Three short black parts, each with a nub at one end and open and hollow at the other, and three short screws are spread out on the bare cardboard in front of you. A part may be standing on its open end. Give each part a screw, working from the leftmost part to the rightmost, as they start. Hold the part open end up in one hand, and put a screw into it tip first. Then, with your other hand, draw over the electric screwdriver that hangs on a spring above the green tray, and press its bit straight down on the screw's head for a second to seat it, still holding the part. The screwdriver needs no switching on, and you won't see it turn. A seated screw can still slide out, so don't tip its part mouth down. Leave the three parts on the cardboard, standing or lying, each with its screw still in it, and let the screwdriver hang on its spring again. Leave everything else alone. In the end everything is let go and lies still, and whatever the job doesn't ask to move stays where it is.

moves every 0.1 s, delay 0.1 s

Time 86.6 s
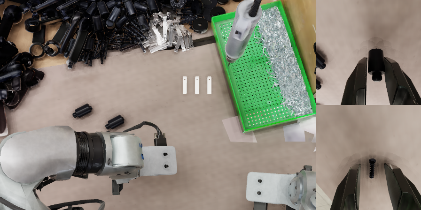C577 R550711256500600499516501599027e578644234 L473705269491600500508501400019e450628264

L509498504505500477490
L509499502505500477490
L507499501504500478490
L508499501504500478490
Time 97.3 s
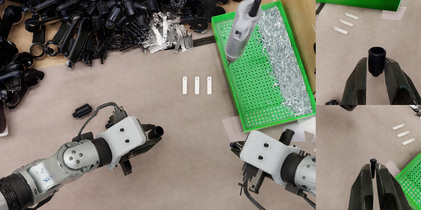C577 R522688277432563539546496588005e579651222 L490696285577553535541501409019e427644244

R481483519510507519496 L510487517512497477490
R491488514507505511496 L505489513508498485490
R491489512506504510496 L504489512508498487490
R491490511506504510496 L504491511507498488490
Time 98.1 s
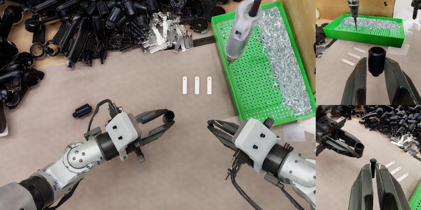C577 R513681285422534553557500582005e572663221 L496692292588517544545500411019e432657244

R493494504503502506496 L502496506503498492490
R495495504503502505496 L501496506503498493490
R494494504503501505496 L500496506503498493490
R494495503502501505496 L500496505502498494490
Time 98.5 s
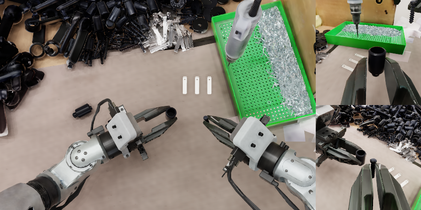C577 R511680287422527556558501581005e570665221 L497692293589508546546500411019e434661244

R494495503503501505496 L500496505502498494490
R496494503503501504496 L500496504501499495490
R498496502502501502496 L499497503501499497490
R499497500 L498498502
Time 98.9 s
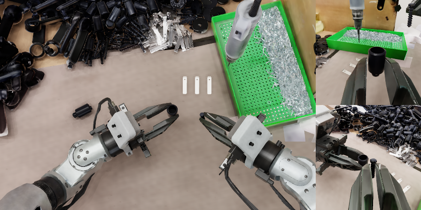C577 R509679288422523558560502580005e569666221 L498691294589502546546499411019e436663244

R498497499
R498497499
R498497499
R499498499
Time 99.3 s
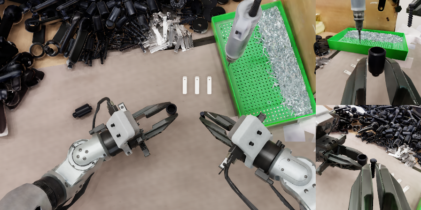C577 R509678289422522558560502580005e569666221 L497691295588502547547499412019e436663244

hold
hold
hold
hold
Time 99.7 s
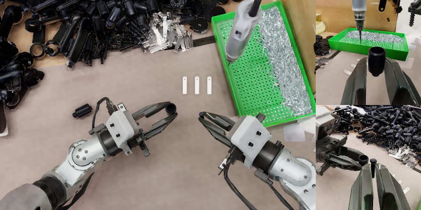C577 R509678288422522558560502580005e568667221 L497690295588502547547499412019e436663244

R490500504502500503496
R480500508504500506496
R475501511506500507496
R478502509505500506496
R482502507505499504496
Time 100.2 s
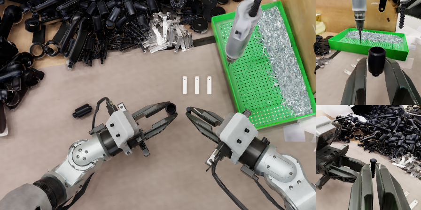C577 R503678291421514559560503580005e564670223 L497690295588502547547499412019e436663244

R485502506504499503496
R488502505503499503496
R489502503502499503496
R490502502502499502496
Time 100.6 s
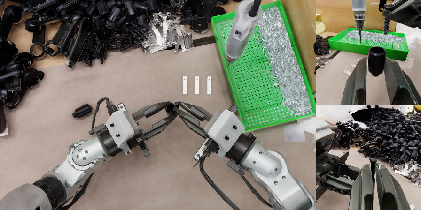C577 R498678293420508560560503580005e559673225 L497690295588502547547499412019e436663244

R491501502
R494503501
R496505500
R497506499
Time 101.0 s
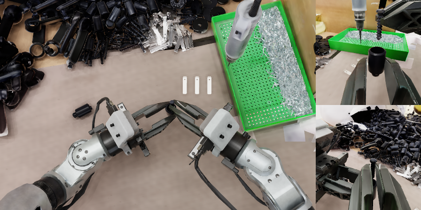C577 R497680294420506560560502580005e557673226 L497690295588501547547499412019e436663244

R497504498
R497501498
R497500498
R497500498
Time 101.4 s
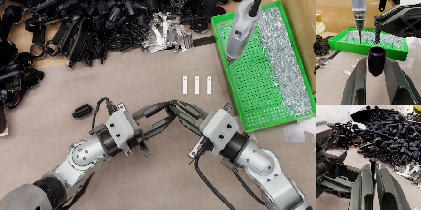C577 R497681294420506560560502580005e557674226 L497690295588501547547499412019e436663244

R497500498
R497501498
R498500498
hold
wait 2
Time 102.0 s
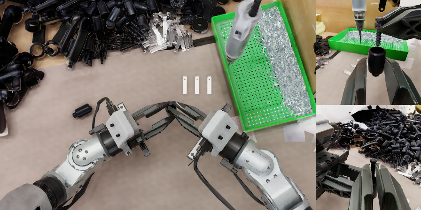C577 R496681294420506559560502580005e557674226 L497690295588501547547499412019e436663244

R499500500
R499500501
R500502501
R500505501
R500506501
R500507500
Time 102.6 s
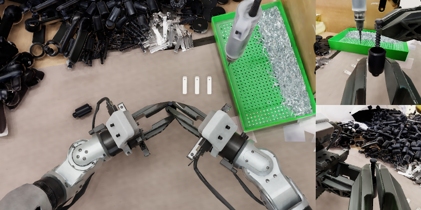C577 R496682294420505559559502580005e557674226 L497690295588501547547499412019e436663244

R500507500
R500507500
R500506500
R500504500
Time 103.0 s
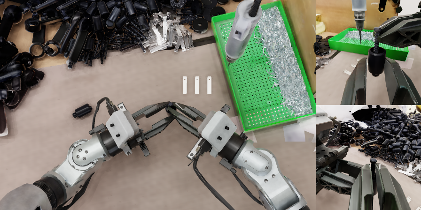C577 R496683294420505559559502580005e556674226 L497690295588501547547499412019e436663244

R500502499
hold
hold
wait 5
R501500500501500500540
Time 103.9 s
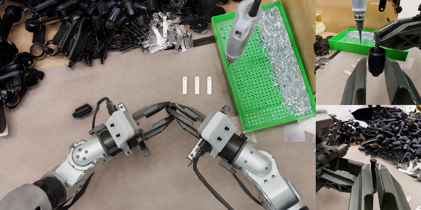C577 R496684294420506559559502580005e556674226 L497690295588501547547499412019e436663244

R501500500501500500540
R502500500501500500540
R503502499500500500540
R510495494498503499531
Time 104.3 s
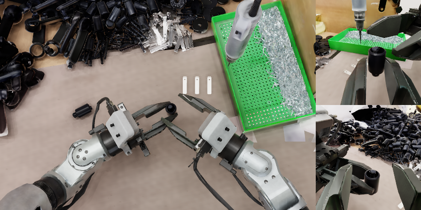C577 R496684294420505559559501581054e556674225 L497690295588501547547499412019e436663244

R518489489497507497517
R529483495495510495505
R533479502495511496500
R526485506496508497500
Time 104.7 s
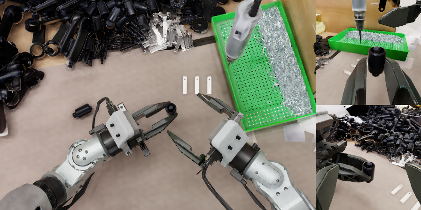C577 R503681291425512565565501576078e561672221 L497690295588501547547499412019e436663244

R526489512496508498500
R530492519496508497500
R534492523496509496500
R535491524496509496500
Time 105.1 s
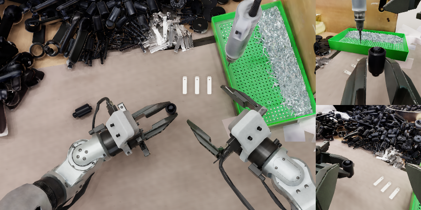C577 R512678295431518570572502570078e566669221 L497690295588501547547499412019e436663244

R537492525495510496500
R537493524495510496500
R534494528495510497500e501494515
R532496533496510497500e498494520
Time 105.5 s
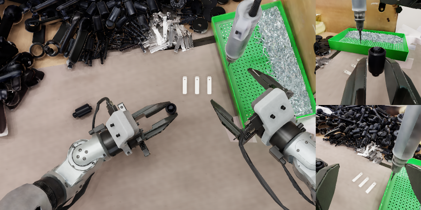C577 R523676302439525575578502563078e569665225 L497690295588501547547499412019e436663244

R525497528497509497500
R513503526498506497500
R502505524499504498500
R498506524499503499500
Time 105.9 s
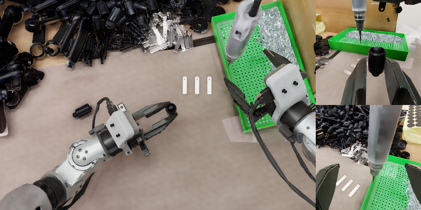C577 R528676311445529578582502557078e567664231 L497690295588501547547499412019e436663244

R500504515
R500502512
R498501512
R497500513
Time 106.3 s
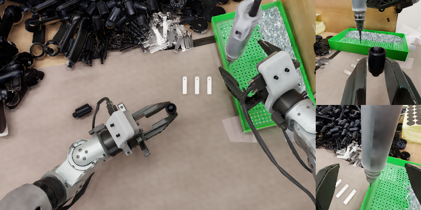C577 R526678316446531578583503556078e564665235 L497690295588501547547499412019e436663244

R499499511
R500499510
R499498509
R498498509
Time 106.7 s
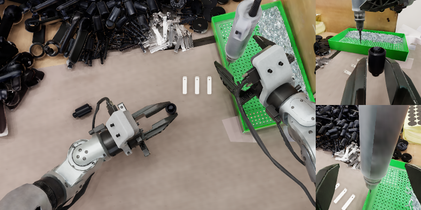C577 R525680318447531579583503555078e562665238 L497690295588501547547499412019e436663244

R498497509
R500497508
R502496506
R502495504
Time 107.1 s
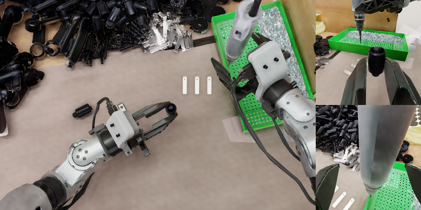C577 R524680320447532579583503555078e561665240 L497690295588501547547499412019e436663244

R501494504
R501494504
R501494504
R502495503
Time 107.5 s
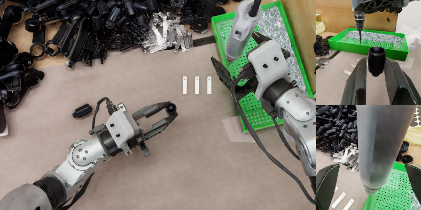C577 R523680321447531579583502555078e561665240 L497690295588501547547499412019e436663244

R502497502
R502498501
R502498501
hold
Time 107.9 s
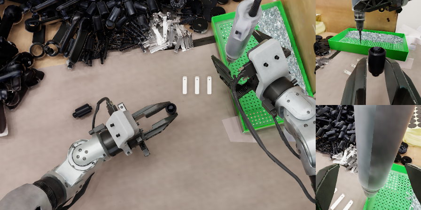C577 R524679321447531579583502555078e561664240 L497690295588501547547499412019e436663244

hold
hold
hold
R500500500500500499460
R499500499500500499460
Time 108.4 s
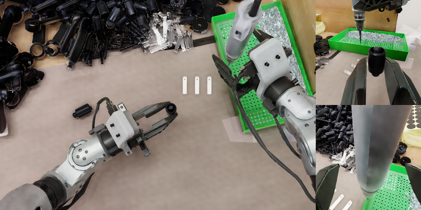C577 R524679321447531579584502555072e561664240 L497690295588501547547499412019e436663244

R499500499500500499460
R499500499500500500460
R500501500500500500463
R500501500500500500463
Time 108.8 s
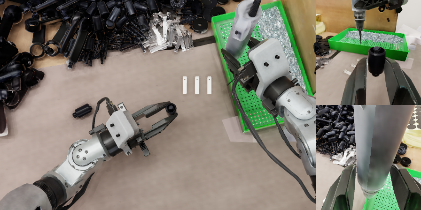C577 R524679321447531579583502555038e561664240 L497690295588501547547499412019e436663244

R498485498500500500463
R495469495
R491453493
R487440495504498503490
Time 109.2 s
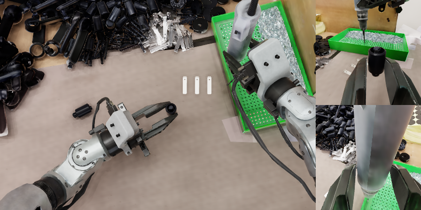C577 R524677319449536578584501554038e562663241 L497690295588501547547499412019e436663244

R480441490505495503490
R475450482504493503490
R468466475503491503490
R465476473503489503490
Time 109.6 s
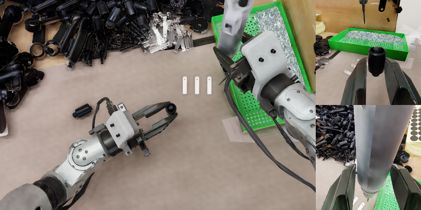C577 R518662315445535576581501558038e563659244 L497690295588501547547499412019e436663244

R469484477503490502490
R470487477503490502490
R469488477503490502490
R468489476503489503490
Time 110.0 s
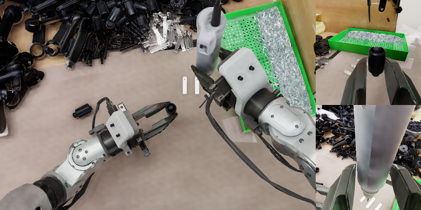C577 R508659307437534570574501567038e561660245 L497690295588501547547499412019e436663244

R472491479503491503490
R478492484503493503490
R481493486502494502490
R485495489501495502490
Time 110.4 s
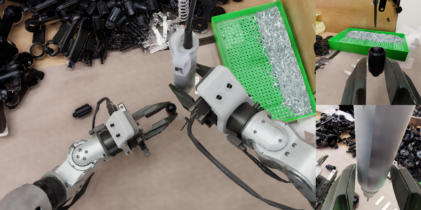C577 R500658300430533564568501574038e559661245 L497690295588501547547499412019e436663244

R487495491501495502490
R488494493502496503490
R490493494502497503490e493504501
R492494496502497503490e494505500
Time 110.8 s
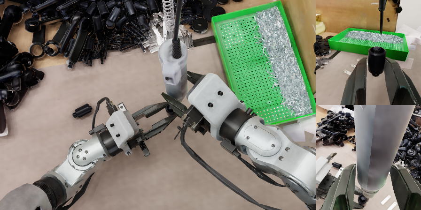C577 R497659297428534561565501576038e558662245 L497690295588501547547499412019e436663244

R496498499502499503490
R499500502
R497499501502500503490
R495495500502499503490
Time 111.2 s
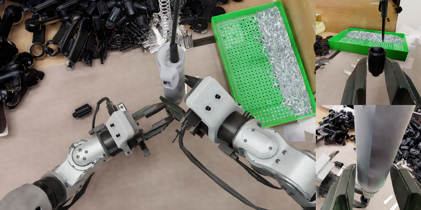C577 R496661297428534560564501577038e557663244 L497690295588501547547499412019e436663244

R496494500502499503490
R497493500502499503490
R497493501502499503490
R497493501502499503490
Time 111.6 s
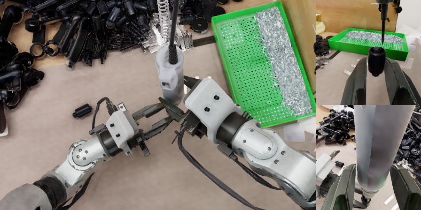C577 R496661296427534560564501577038e557663244 L497690295588501547547499412019e436663244

R497493501502499503490
R498494501
R498497500
R499498500
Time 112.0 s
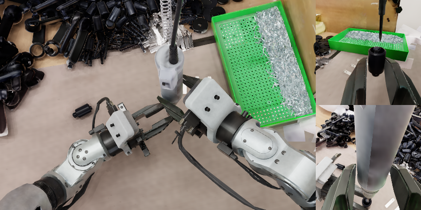C577 R495660296426532560563501577038e557663244 L497690295588501547547499412019e436663244

hold
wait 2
R498500500
R496501500
R496502500
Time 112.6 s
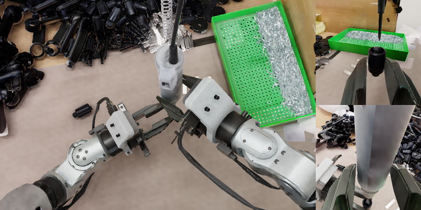C577 R495660296426531559563502578038e557664244 L497690295588501547547499412019e436663244

R498503500
R500502501
R500502501
R501504501
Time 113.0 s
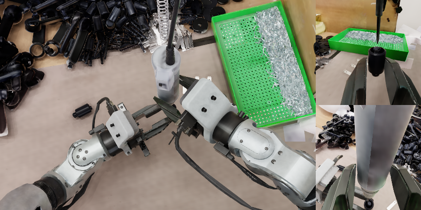C577 R494660296426531559563501578038e557664244 L497690295588501547547499412019e436663244

R501505500
R501505500
R501504500
R501504500
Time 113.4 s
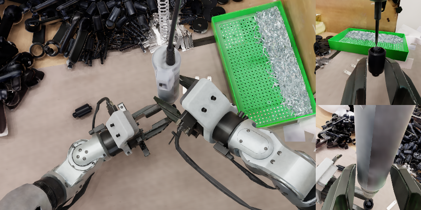C577 R494661297426531560563501578038e557664244 L497690295588501547547499412019e436663244

R501505499
R501506499
R501506498
R501506498
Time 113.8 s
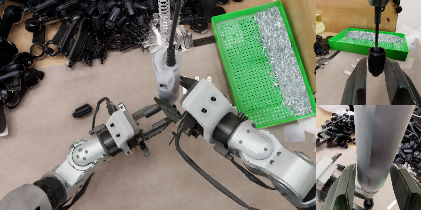C577 R494662297426530560563502578038e557665243 L497690295588501547547499412019e436663244

R502508498
R501507498
R501506498
R501506498
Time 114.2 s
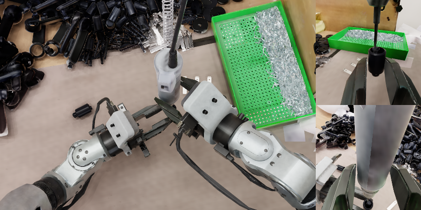C577 R494662297426529560563501577038e557665242 L497691295588502547547498412019e436663244

R501506498
R501506498
R501506498
R501505498
R501505499
R501505499
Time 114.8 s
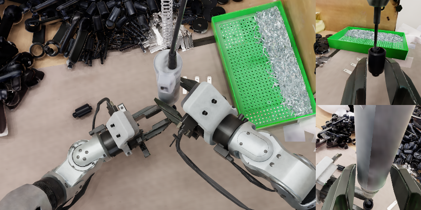C577 R494663296426529560563501578038e557665242 L497691295588503547547498412019e436663244

R501504499
R501504500
R501503500
R501503500
R501503500
R501502500
R501502500
R501502500
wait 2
R500498501
R500495501
R500491502
R499487502
R500483503
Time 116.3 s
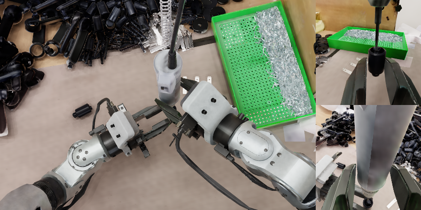C577 R494662296426532559563501578038e557664243 L497691294588502547547498412019e436663244

R501480503501501502490
R508484509502504502490 L498506499495500508490
R514488515503506503490 L495510498491500515490
R518491520504507503490 L493515495487501520490
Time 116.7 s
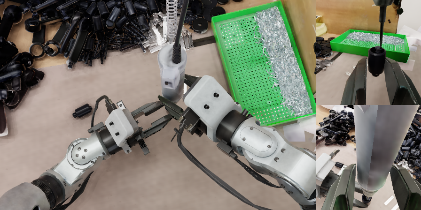C577 R497661297428535560565502576038e557663245 L497688296588503548548500412019e435661245

R519489522505507504490 L494522491484501522490
R518484524507507505490 L493525490483501523490
R518483524507507505490 L491524490483500523490
R519484524507507505490 L489525491483500524490
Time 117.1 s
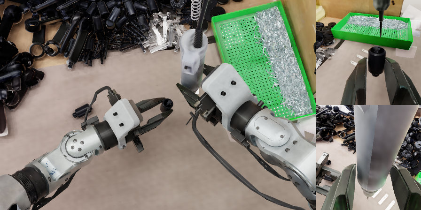C577 R504664303434538565571502570038e560662243 L495689296585528546547502412019e431651247

R519484523507507505490 L488525491483499523490
R519484523507508505490 L487525491483499523490
R519483524507508504490 L485524490483498523490
R518484524508507504490 L483523491483498524490
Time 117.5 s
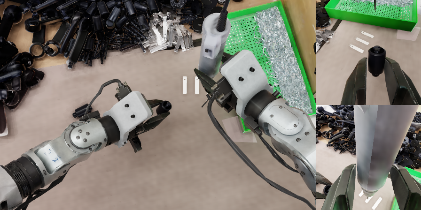C577 R512666309440538571577503564038e561662243 L493692296575552540546501411019e430644249

R519484523508507503490 L483522491483498524490
R516485521509505503490 L483522491483498524490e509495511
R514489519508504503490 L483522490484499524490e511498513
R510492517508503503490 L482518492485498524490
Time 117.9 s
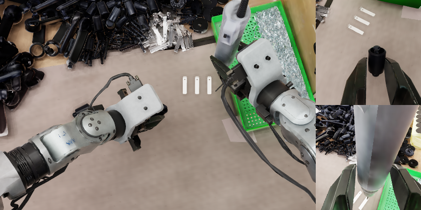C577 R519668315446538575582503557038e562661242 L491696294560574531546500411019e433639253

R507495514508502503490 L480515496486498524490
R503495512508501503490 L479516494485497523490
R501495510508500503490 L478517493485497524490
R499494509508500503490 L478517492485497524490
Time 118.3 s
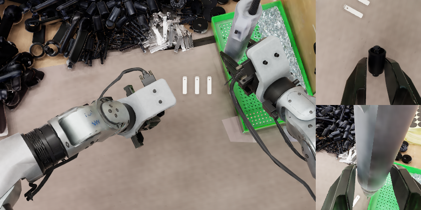C577 R523674318448538577584504554038e562663241 L488699294540589521545501411019e440638259

R499495508508499502490 L478516493485497524490
R498494508508499502490 L479519494487496521490
R497491508508499502490 L481520495490496517490
R496489508508499503490 L483518497492496514490
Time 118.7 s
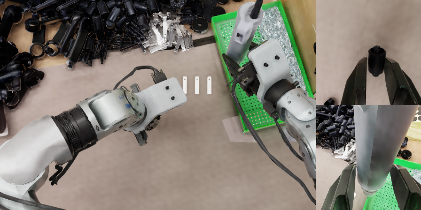C577 R524679319449537578584503554038e561664240 L486703292519598508545499411019e449637264

R496488506507499502490 L485512498495497510490
R497490505506499502490 L485510499496497509490
R497492504505499502490 L486509500497498507490
R497494504505499502490 L488510499497498507490
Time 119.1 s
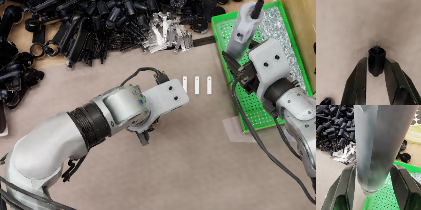C577 R524679320448534579584502554038e561664240 L485706292512599504546498411019e454638266

R498495504504499501490 L488510499498498507490
R498497503504499501490 L489511498497498507490
R498498503 L488510498497498507490
R497496502503499501490 L488507498498498506490
